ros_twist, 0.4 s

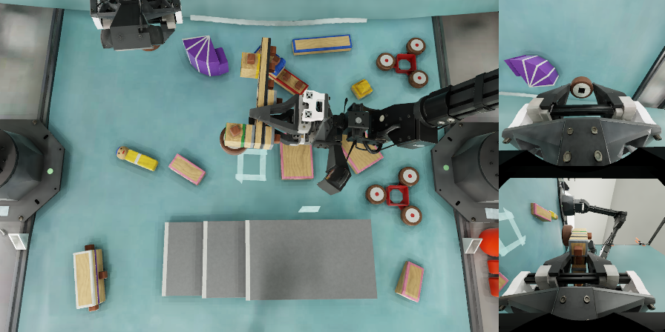R 69 -15 136, 7 100 3, -2 -3 100, 29. L 260 202 72, -5 6 -100, -14 99 6, 51. Camera -131 8 668, 21 -1 -98, 0 -100 1

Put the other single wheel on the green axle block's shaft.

right_twist: {linear: {x: 0.001, y: -0.001, z: 0.000}, angular: {x: 0.00, y: 0.00, z: 0.00}}
right_gripper: {position: 0.000}
left_twist: {linear: {x: -0.164, y: -0.045, z: 0.205}, angular: {x: 0.41, y: 0.11, z: 0.42}}
left_gripper: {position: 0.010}
